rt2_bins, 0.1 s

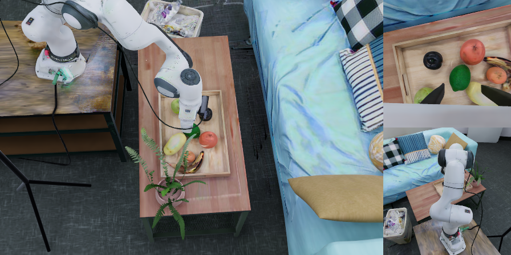R 534 -294 102, 0 0 -100, -15 -99 0, 80. Camera 529 -1137 1685, 1 46 -89, 100 -1 0

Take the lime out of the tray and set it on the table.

0 128 128 128 128 128 128 0
